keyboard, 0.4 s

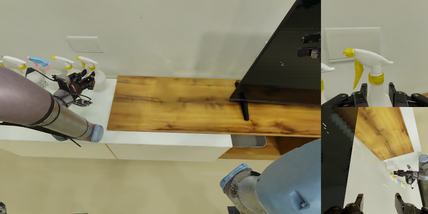R 378 280 367, -74 49 47, -53 0 -85, 55. L -334 619 571, 28 21 94, 96 2 -29, 40. Camera 1187, 2 85 53, 100 -2 0

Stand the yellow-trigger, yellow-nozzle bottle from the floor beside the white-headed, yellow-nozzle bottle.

L> a7 r4 s21 x1
